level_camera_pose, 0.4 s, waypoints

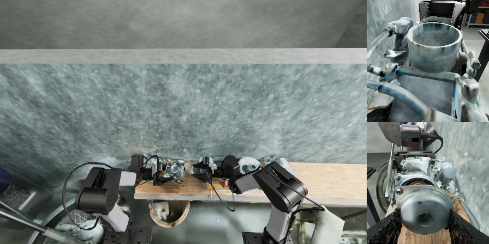R 40 746 359, -99 12 13, 13 0 99, 49. L -83 776 358, 98 19 10, 11 -2 -99, 54. Camera 869, -2 73 69, 100 2 0
R510686340401512513513500599049 L479694340598519510511498401054

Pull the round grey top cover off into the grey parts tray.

R511685337401512510510500599043 L479694339598519510510498401014
